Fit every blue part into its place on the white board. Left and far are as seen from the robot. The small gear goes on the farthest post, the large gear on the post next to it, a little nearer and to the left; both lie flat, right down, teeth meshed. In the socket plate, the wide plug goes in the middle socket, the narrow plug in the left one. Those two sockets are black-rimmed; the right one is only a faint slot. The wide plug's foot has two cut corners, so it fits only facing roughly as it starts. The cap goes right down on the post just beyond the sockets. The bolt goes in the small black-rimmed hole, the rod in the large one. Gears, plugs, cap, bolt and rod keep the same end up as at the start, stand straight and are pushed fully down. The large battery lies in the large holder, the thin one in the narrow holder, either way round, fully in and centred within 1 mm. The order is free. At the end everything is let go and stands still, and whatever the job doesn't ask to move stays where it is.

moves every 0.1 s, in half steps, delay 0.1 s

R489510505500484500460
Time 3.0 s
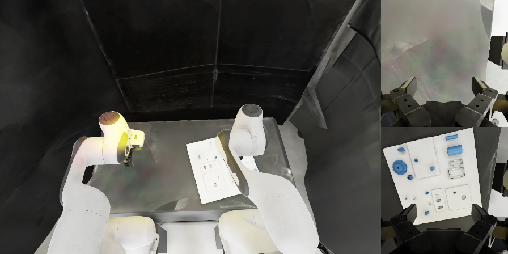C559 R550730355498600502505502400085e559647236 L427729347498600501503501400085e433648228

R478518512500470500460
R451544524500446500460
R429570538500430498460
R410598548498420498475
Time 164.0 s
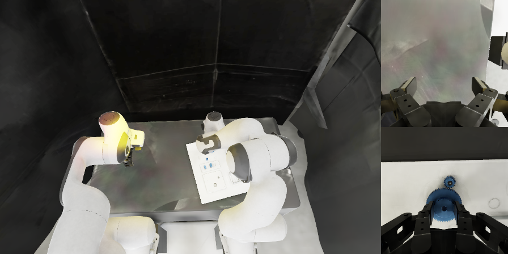C559 R526794390501600499597499523031e553650313 L427729347498600501503501400085e433648228

R500516498
R500514500
R500506500
hold
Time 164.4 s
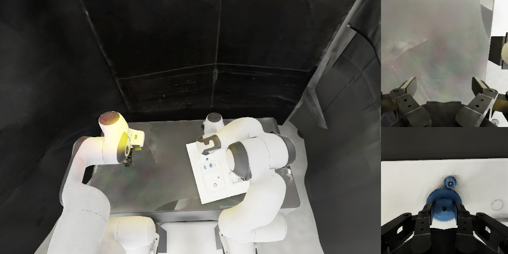C559 R526797390501600498597500523031e553651314 L427729347498600501503501400085e433648228

hold
R502496500
R502496500
R500496500
R500496498
R500496498
R500496498
R500496498
R500496498
R500496498
R500496498
R500496498
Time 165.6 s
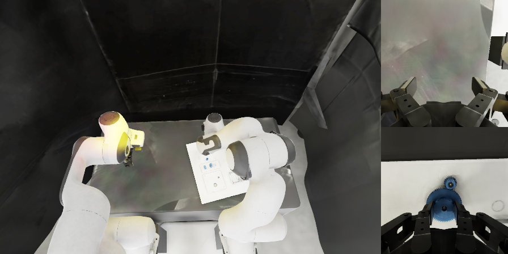C559 R526797390500600499597500522031e553651315 L427729347498600501503501400085e433648228

R500494498
R500494498
R500494498
R500496498
hold
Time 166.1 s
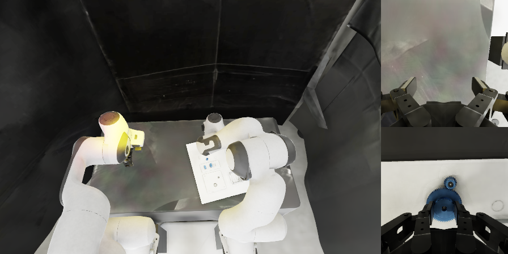C559 R526797390500600499597500523031e553651314 L427729347498600501503501400085e433648228

R500504498
R500510498
R500512498
R500516498
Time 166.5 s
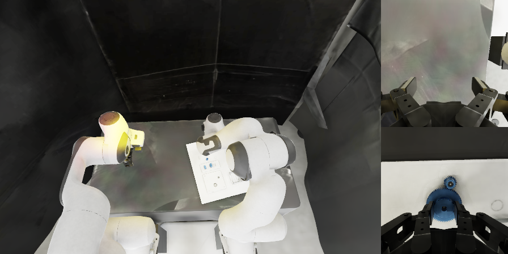C559 R526796390500600500597500523031e553651314 L427729347498600501503501400085e433648228

R500518498
R500520498
R500520498
R500520498
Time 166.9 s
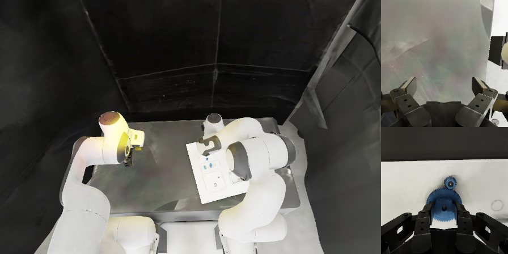C559 R526797390501600500597499523031e553651314 L427729347498600501503501400085e433648228

R502520500
R502518500
R502518500
R500516500
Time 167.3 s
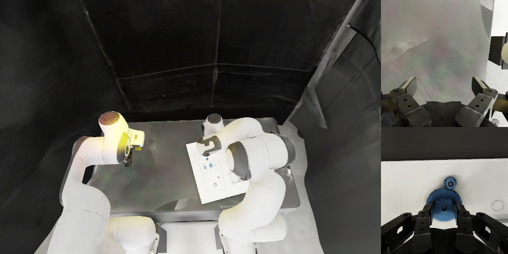C559 R526798390501600500597499523031e553651315 L427729347498600501503501400085e433648228

R500512500
R500508500
R500508500
R500508500
R500504500498500500514
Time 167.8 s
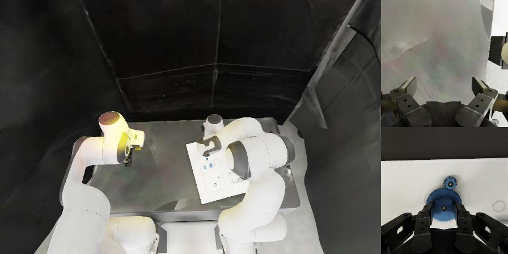C559 R526798390500600500597500523031e553652315 L427729347498600501503501400085e433648228

R500498500500500500514
R500498500500500500514
R500498500500500500509
R500484502
